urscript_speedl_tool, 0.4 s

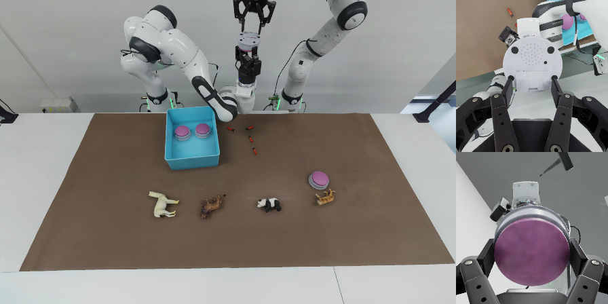R 84 412 794, -6 -100 -3, 53 0 -85, 79. L 92 378 815, -2 100 -1, -96 -1 27, 59. Camera 891, 2 81 58, 100 -2 0

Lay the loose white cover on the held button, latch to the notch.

speedl(in_tool([0.000, 0.000, 0.000, 0.00, 0.00, 0.00]), a=5) # right
rq_move(140) # right
speedl(in_tool([0.000, -0.001, 0.000, 0.01, 0.00, -0.02]), a=5) # left
rq_move(207) # left
